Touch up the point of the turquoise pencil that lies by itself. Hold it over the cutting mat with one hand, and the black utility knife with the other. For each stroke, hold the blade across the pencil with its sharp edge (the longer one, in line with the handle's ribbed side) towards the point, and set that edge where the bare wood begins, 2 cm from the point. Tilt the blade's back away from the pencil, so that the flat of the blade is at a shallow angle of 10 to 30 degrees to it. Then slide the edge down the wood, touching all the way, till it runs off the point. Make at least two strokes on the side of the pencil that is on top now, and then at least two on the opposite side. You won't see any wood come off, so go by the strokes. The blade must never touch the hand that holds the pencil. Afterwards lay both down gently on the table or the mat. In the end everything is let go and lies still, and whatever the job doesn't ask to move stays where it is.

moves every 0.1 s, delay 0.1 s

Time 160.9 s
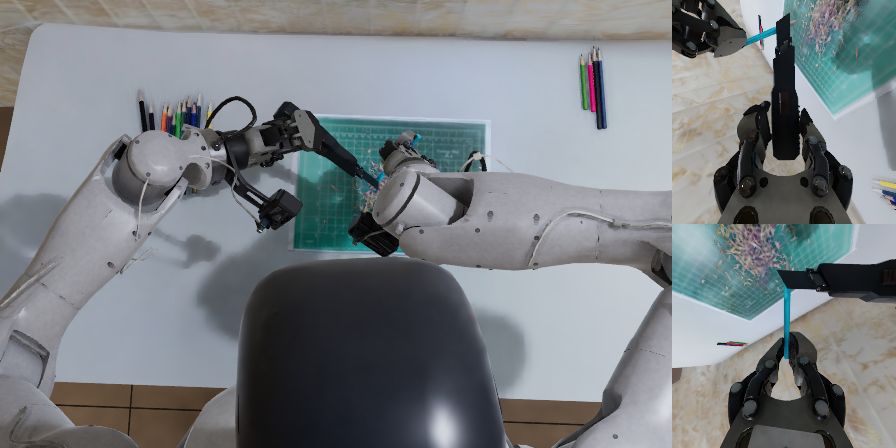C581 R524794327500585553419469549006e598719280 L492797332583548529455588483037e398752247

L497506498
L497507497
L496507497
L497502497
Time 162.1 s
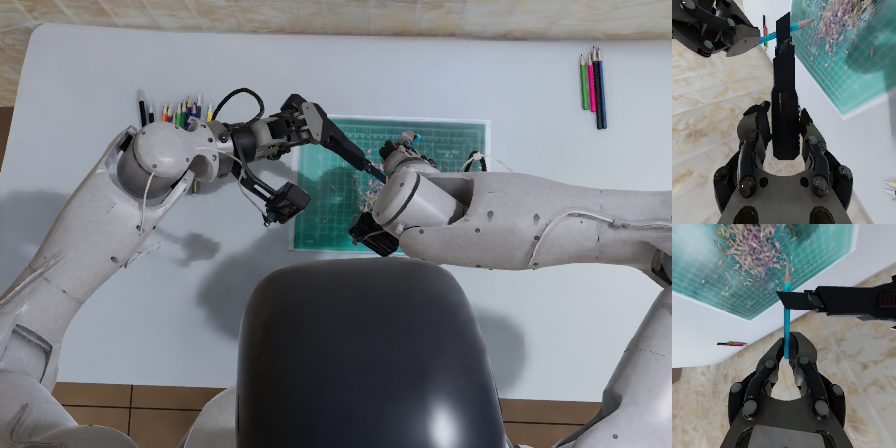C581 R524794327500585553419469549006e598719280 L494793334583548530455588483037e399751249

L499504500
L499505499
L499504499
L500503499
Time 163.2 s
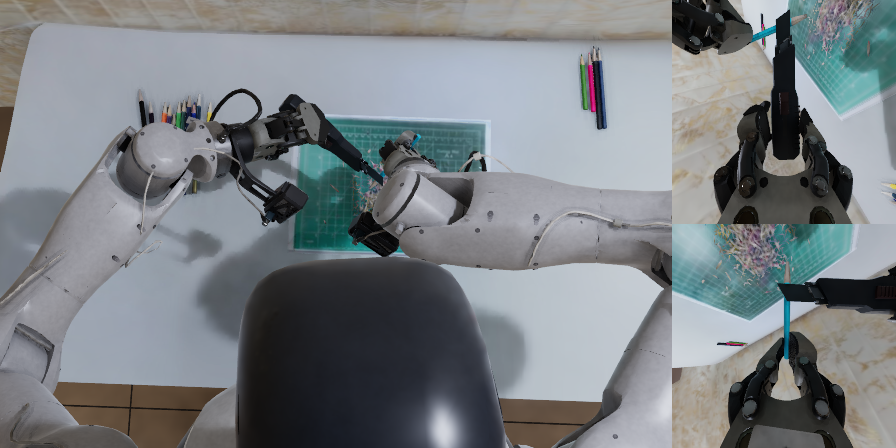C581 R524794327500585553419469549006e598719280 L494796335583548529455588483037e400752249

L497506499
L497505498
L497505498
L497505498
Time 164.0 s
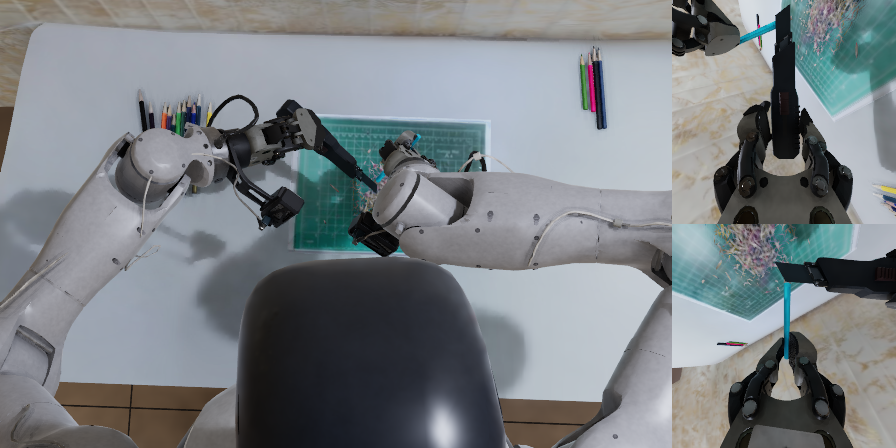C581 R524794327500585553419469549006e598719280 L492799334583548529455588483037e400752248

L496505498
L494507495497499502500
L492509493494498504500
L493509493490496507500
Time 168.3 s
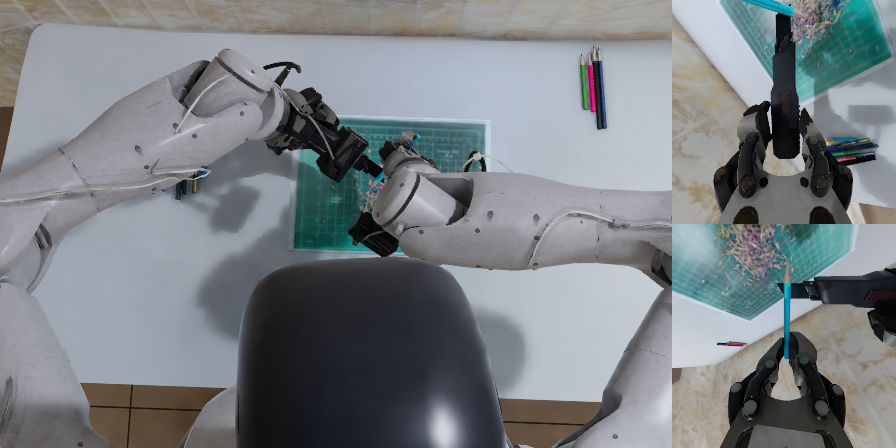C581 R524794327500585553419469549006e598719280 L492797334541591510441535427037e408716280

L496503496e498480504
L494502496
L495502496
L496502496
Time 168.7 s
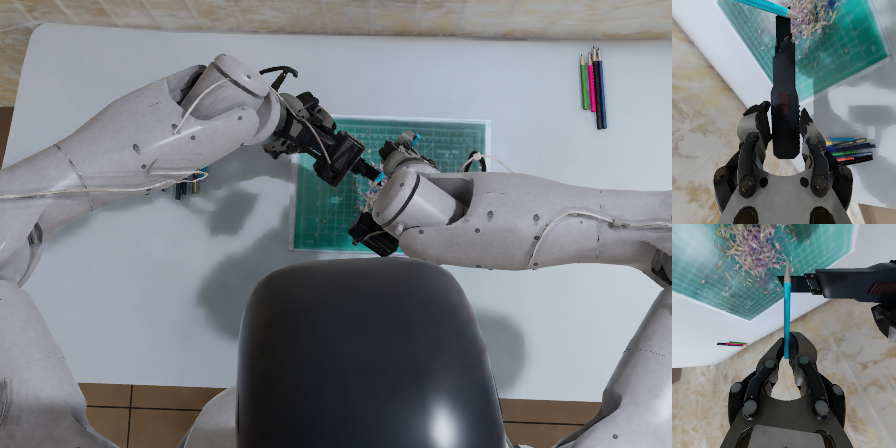C581 R524794327500585553419469549006e598719280 L491798333541591510441535427037e407712281

L497503496e500488502
L497503496e501485503
L495502497
L497502497
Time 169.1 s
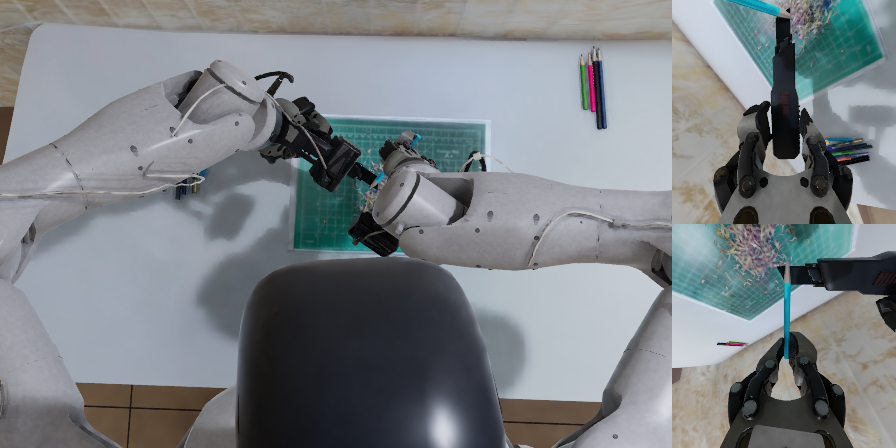C581 R524794327500585553419469549006e598719280 L490799332541591510441535427037e407709281

L497502496
L497503496
L498504500e503491503
L500505503e507490505
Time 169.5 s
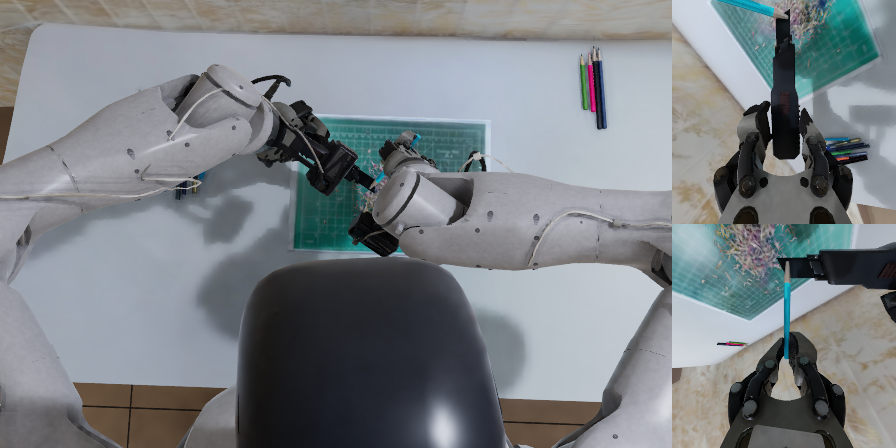C581 R524794327500585553419469549006e598719280 L489800330541590510442535426037e407708281

L505498511
L509493514
L508493511
L508491509
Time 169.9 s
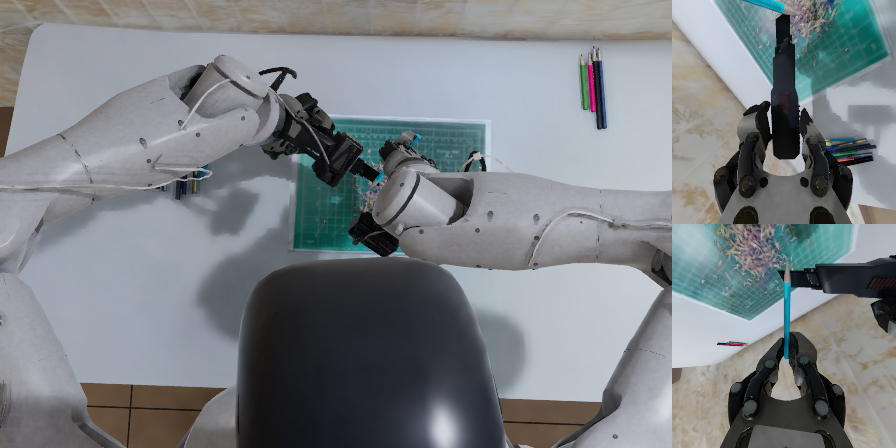C581 R524794327500585553419469549006e598719280 L492799334541591510441535427037e411705283

L509488509e512488506
L506490505e508487504
L499497500
L496502497
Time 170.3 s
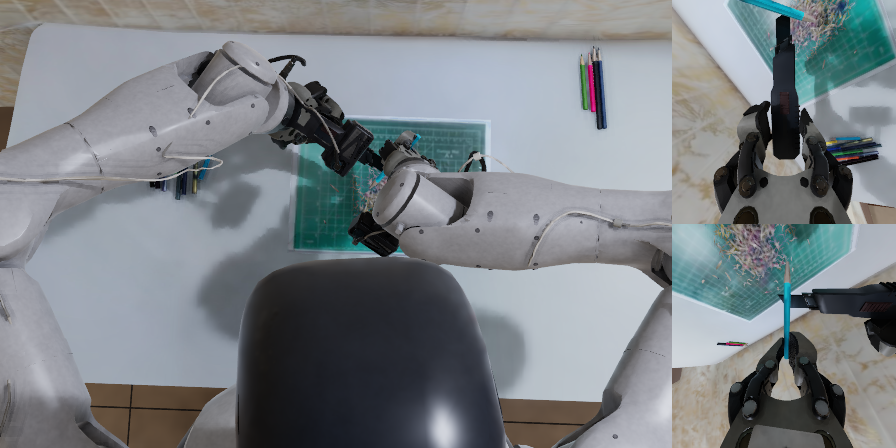C581 R524794327500585553419469549006e598719280 L494795335541591510441535427037e413703284

L497501496
L496500495
L497500496e499491500
L498500499e502491501
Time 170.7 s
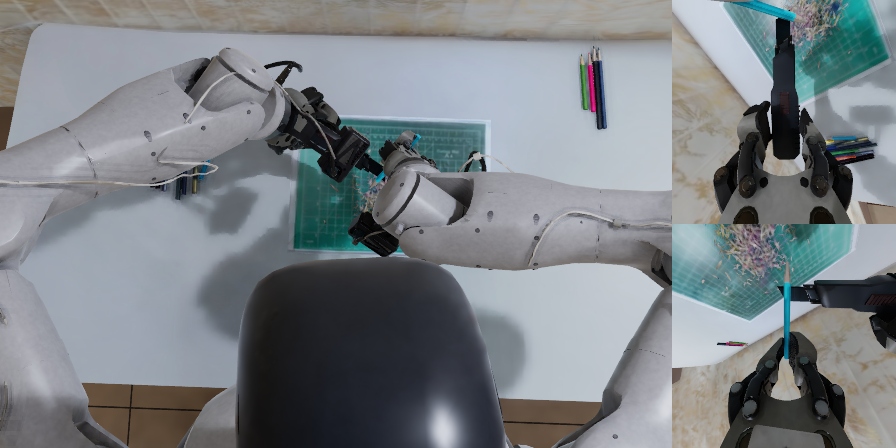C581 R524794327500585553419469549006e598719280 L493796334541591510442535426037e412702284

hold
hold
hold
hold
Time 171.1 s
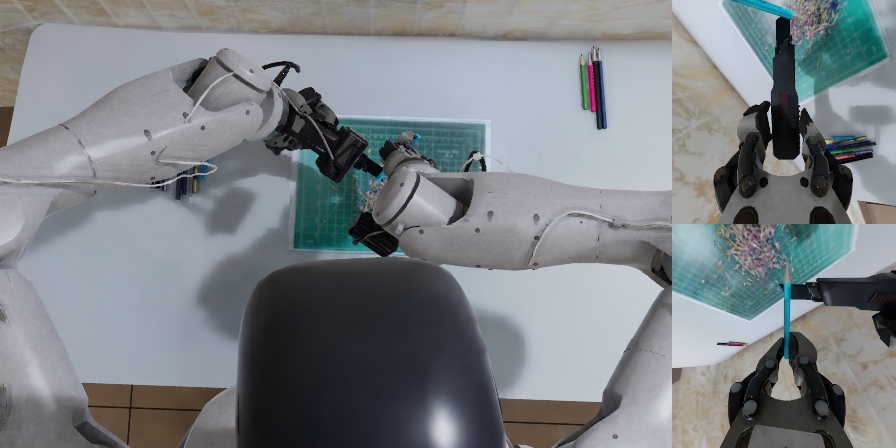C581 R524794327500585553419469549006e598719280 L493796334541591510441534427037e412700284

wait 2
L501500499
L501499498
L500500497
L498502496
L496503496
L496503495
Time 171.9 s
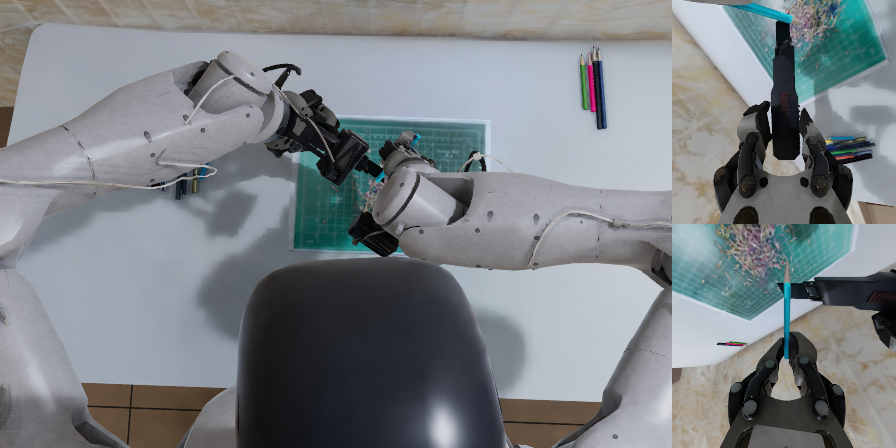C581 R524794327500585553419469549006e598719280 L492796333541591510441535427037e412700284

L496503495e499494499
L496504495e499494500
L495503496
L497502496
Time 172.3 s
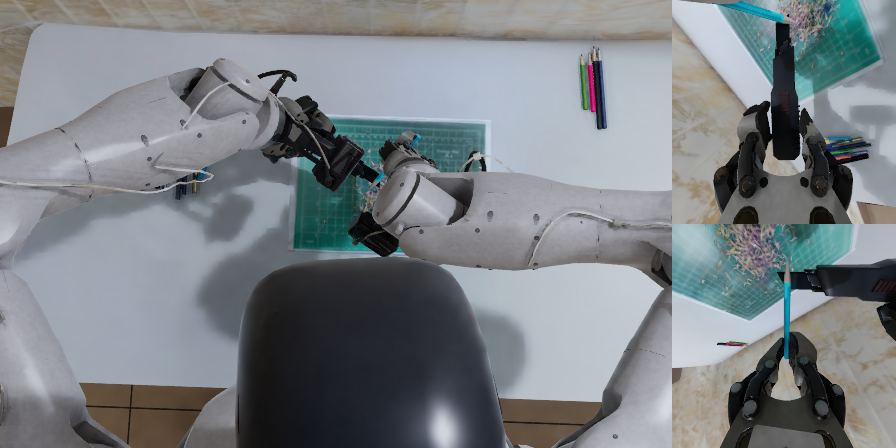C581 R524794327500585553419469549006e598719280 L491797331541591510441534427037e411699284

L496502496
L496502496
L496503496
L496503497
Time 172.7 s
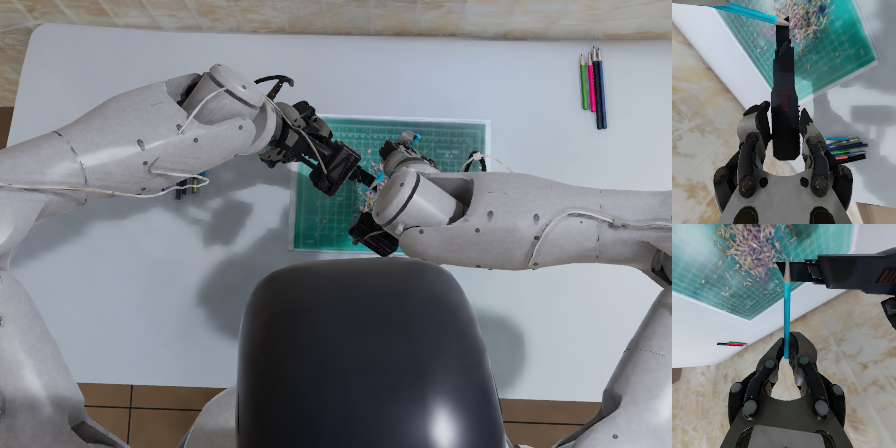C581 R524794327500585553419469549006e598719280 L490798330541591510441535427037e410699283

L495504497
L494505496
L495505496
L497504498
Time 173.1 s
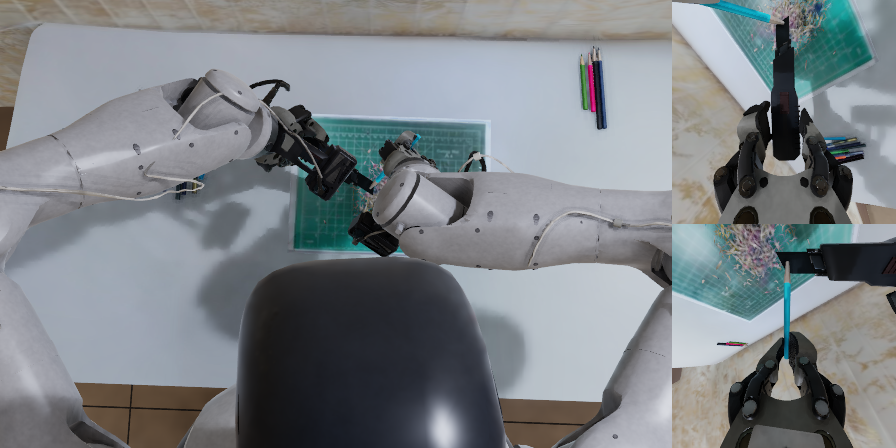C581 R524794327500585553419469549006e599719280 L489799328541591510441535427037e409699282

L499502499
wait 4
R504500496 L494501496
R508500491500501500495 L490501493
R513500484498508504495 L483501488498495498500
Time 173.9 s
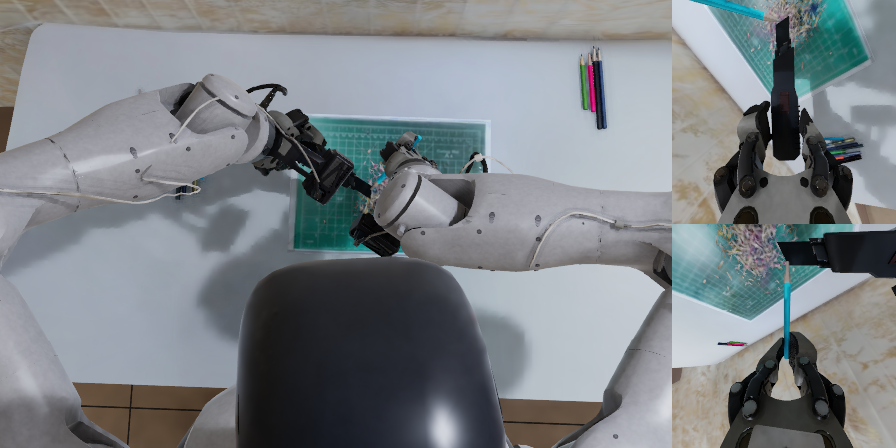C581 R525794326500584554419469549006e600718279 L487800327541591510441534427037e406699281

R515501480496515508495e512490495 L480500486497490496500
R517501479496517509495e513490494 L477501483496489495500
R518499481497516507495 L478502482496489495500
R518501479496517508495 L478503482496489496500
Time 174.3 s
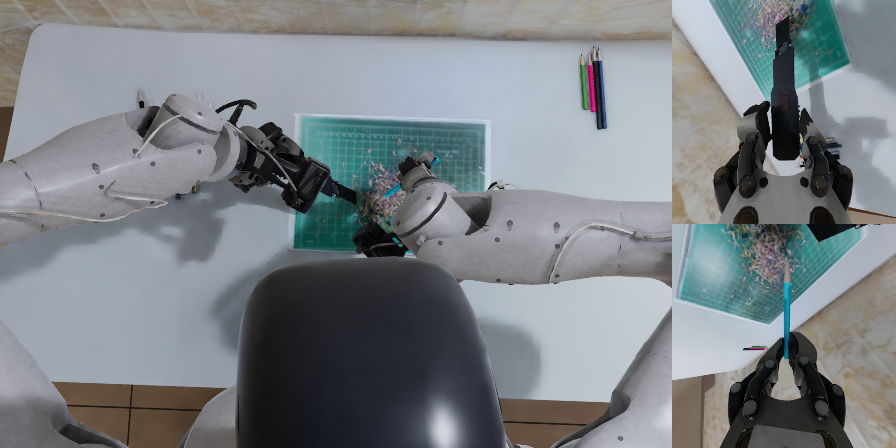C581 R531794318502587549437463568006e605717276 L478800321545588512455534417037e397700275

R517503478496517508495 L479504482496489496500
R517504478496517508495 L479504482496489495500e475508475
R517504477496516509495 L478504481496489495500e476509473
R517505478496517509495e517497485 L479503482496489495500
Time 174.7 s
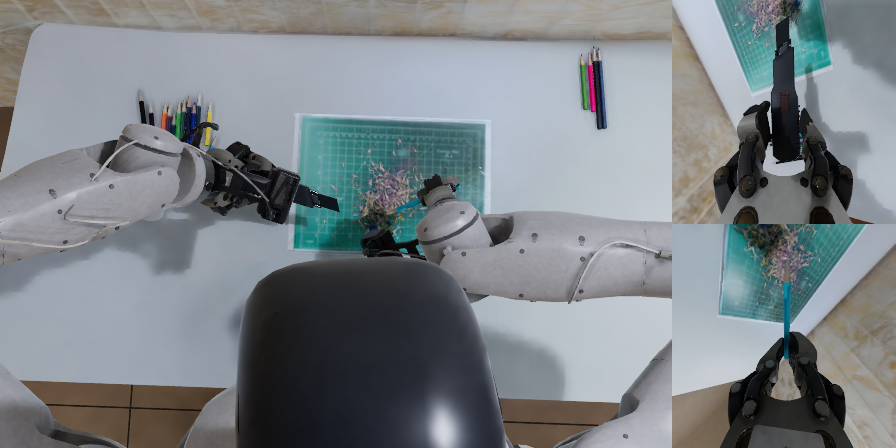C581 R538795309502590545460460582006e611718271 L469801314548586515471532410037e387701266

R517506478495517508495e516496485 L479503483496489495500
R517506479496517508495 L478505483496489496500
R517506479496517508495 L479505482495489495500
R517508477495517509495 L480505481496489495500
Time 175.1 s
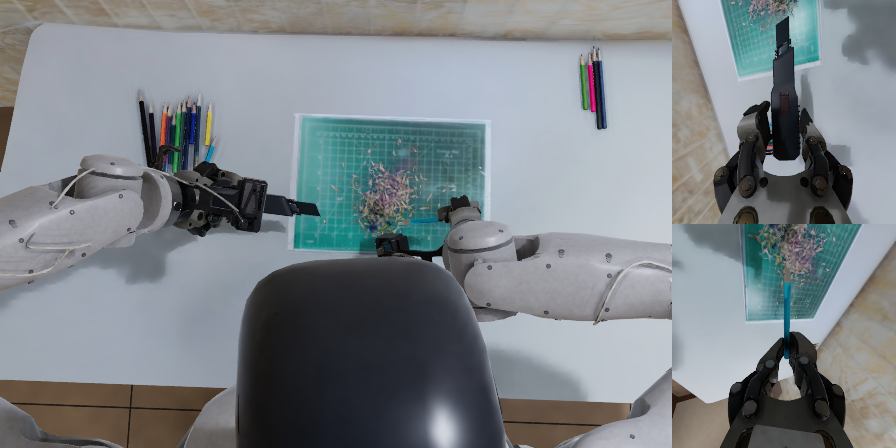C581 R544798301501592539486461591006e618718263 L461802308552584518487528405037e379703255

R516508479496517509495 L479506482496489495500
R517509478496517508495 L479507481495489495500
R516510478495517508495 L479507483496489495500
R516512478495517509495 L480507482496489496500
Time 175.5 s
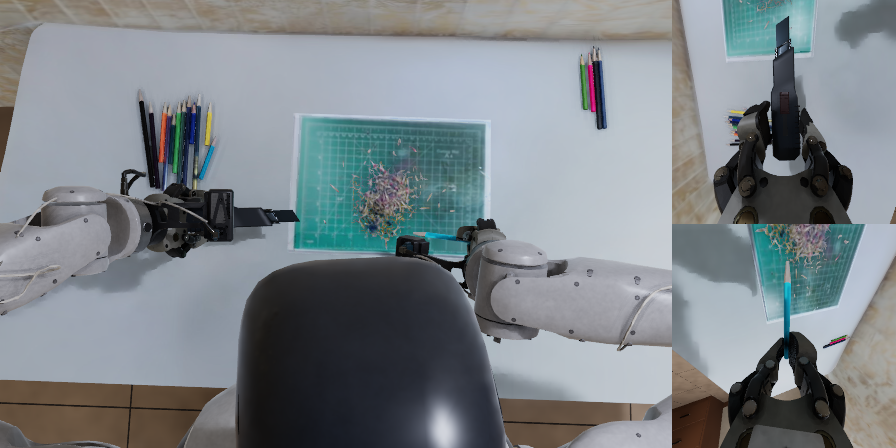C581 R550801293498594535514466593006e624719253 L452805302554581522504523403037e374703245

R517512479496517509495 L480508482496489496500
R517513478495518508495 L480508482496489495500
R517514478495518508495 L479509482496489495500
R516515479495517508495 L480510483495489495500
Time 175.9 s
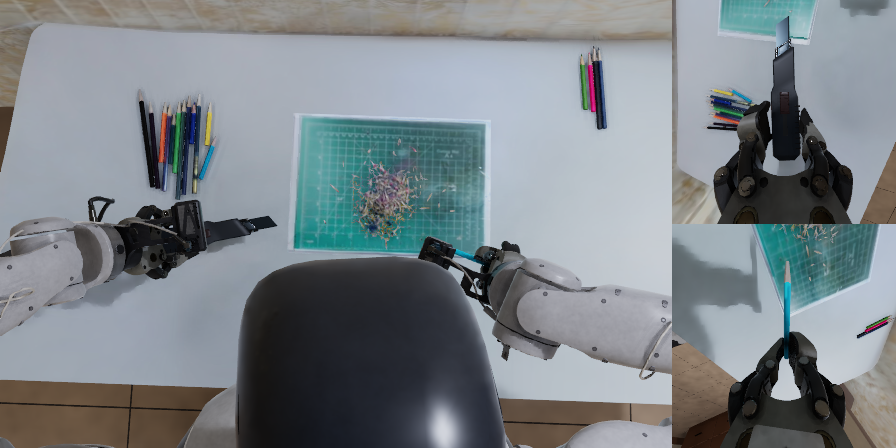C581 R555806285494595531540474588006e629718242 L444808295555579526521517404037e371704235

R516516479495517508495 L481511483495489495500
R515517481495518508495 L479513484496488496500
R516518481495518508495 L479514483496488496500
R516519482495517508495 L480515484496489495500
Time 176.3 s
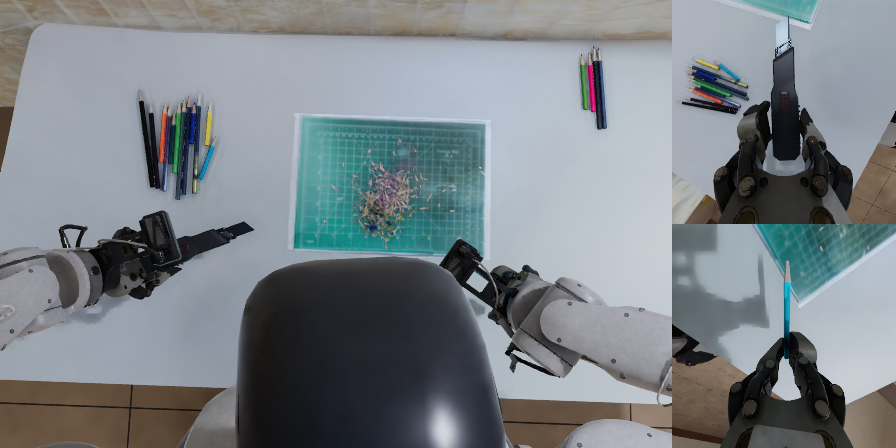C581 R560812278488595528563485576006e632716233 L437812289556577530537509408037e370704228

R515520482495517508495 L481516485496489495500
R514521484495518507495 L481518485495489496500
R512521485496517507495 L484518486496490496500
R508515490497510504495 L489513491497494498500
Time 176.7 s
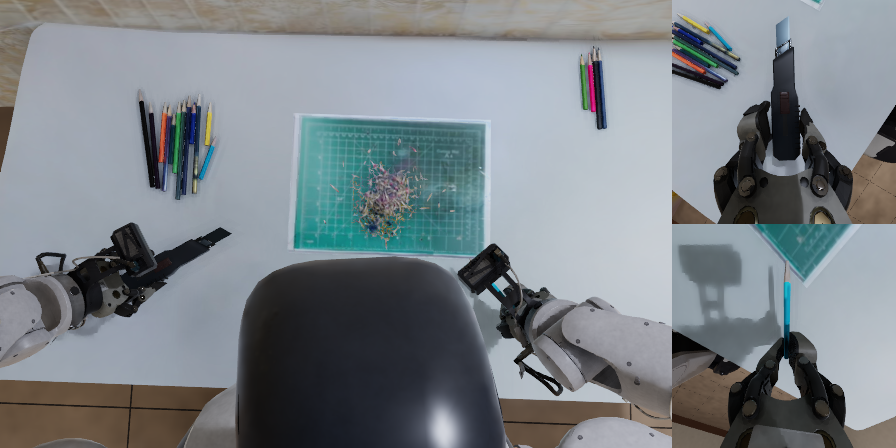C581 R564819273483595527581498559006e633714228 L429818285556575535551502414037e369704226

R507513492498503501495 L493513492
R504513496 L495512495
R503513494 L495513495
R502511495 L496511496
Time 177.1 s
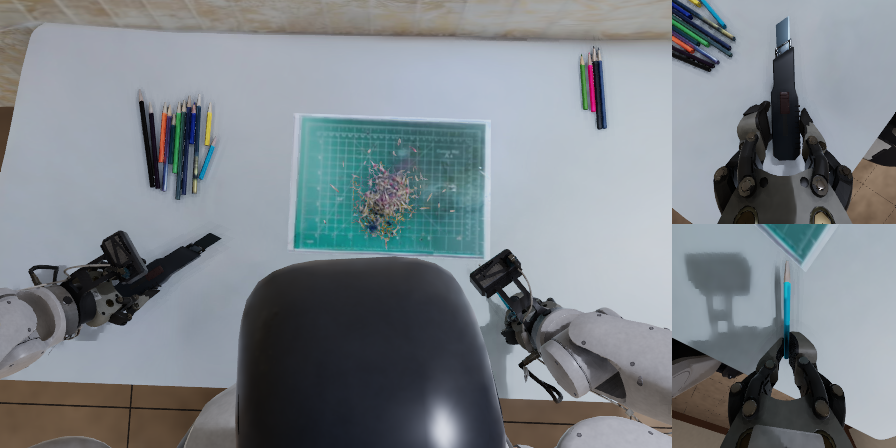C581 R567824270483595526583499556006e633714227 L427823283556575535553500415037e370705228

R501507496 L497507497e500505499
R500506497 L498506498e500505498
R499506498 L498506499
R499507499 L499507499
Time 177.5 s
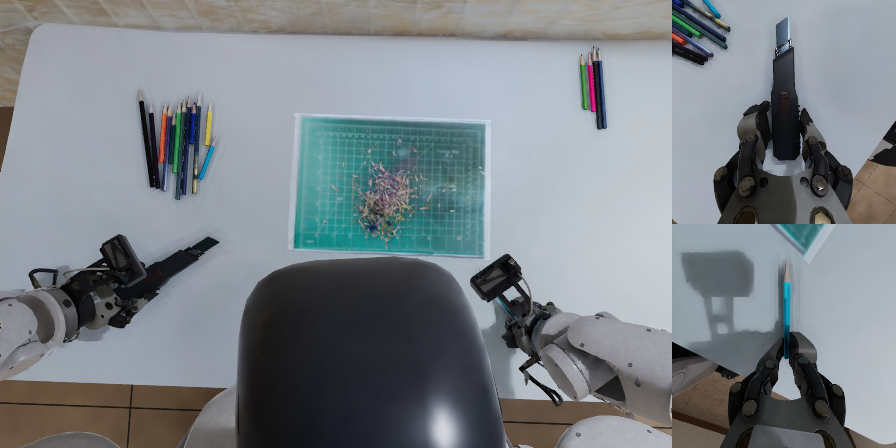C581 R567827269483595526583500556006e633715228 L426825282556575535553500415037e370707229

R500507499 L500506500
R500506498 L499506499
R500505498 L499505499
R499503498 L500503499
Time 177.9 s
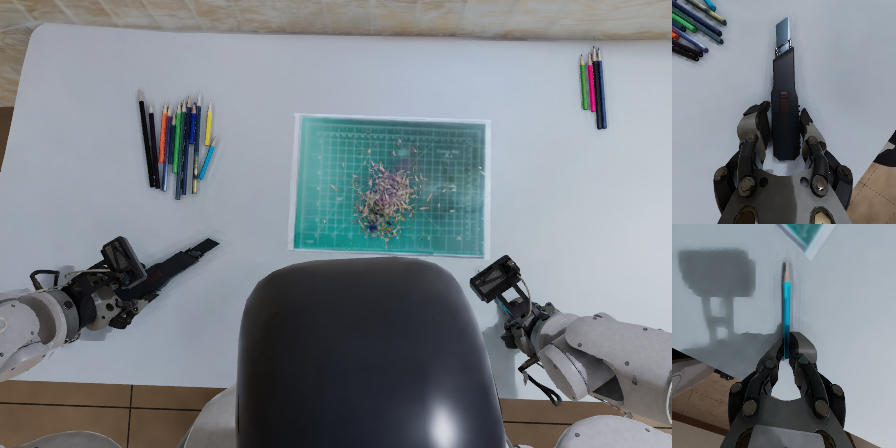C581 R567829269483595526583500556006e632716229 L426828282556575535553500415037e370708230

hold
hold
hold
hold
R500500500500500500525 L500500500500500500526
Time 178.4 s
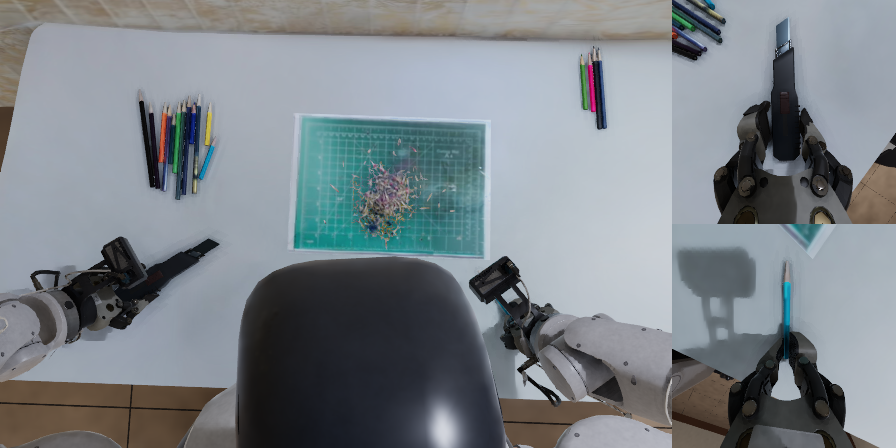C581 R567829269483595525583500556006e632717230 L426828282556575535553500415037e370708230

R500500500500500500525 L499500500500500500526
R500500500500500500519 L499500500500500500518
hold
hold
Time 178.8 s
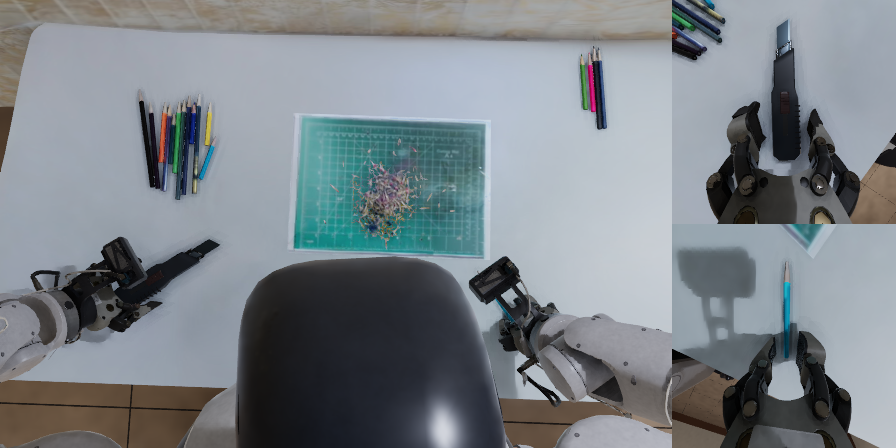C581 R567829269483595525583500556029e632716229 L426828282556575535553500415061e370708230

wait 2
R500493500 L500493500
R500486500 L500486500
R501471499 L498471500
R503461497 L496460500
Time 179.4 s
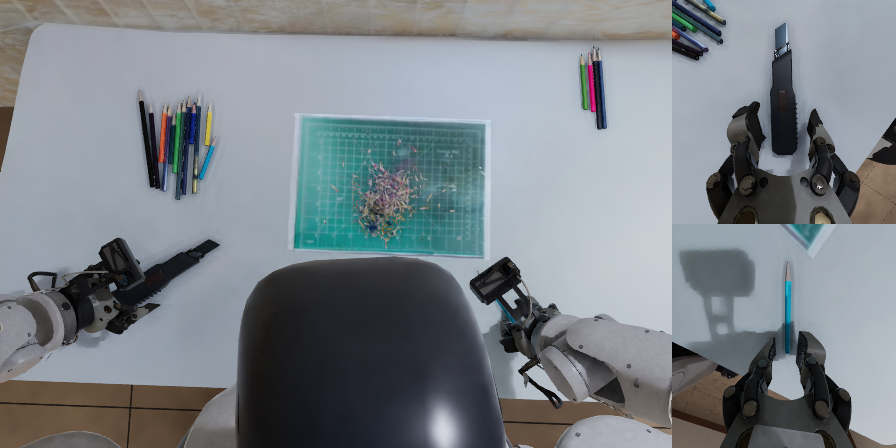C581 R567824268483595524582500557029e633713225 L426823280556576533552499415061e370705224

R506459495 L492459500
R509464495500501501500 L490462500
R507479498 L493478501
R505492502 L498491503
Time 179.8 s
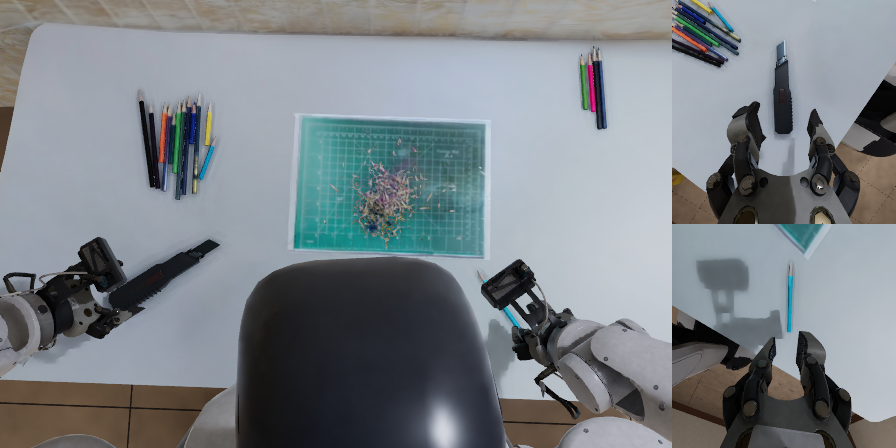C581 R569811266482595524583501556029e634706215 L422810279556575534553499415061e369700212

L501498501
L500499502
L500499502
L500499502
L500499502
L500499502
L500499502
hold
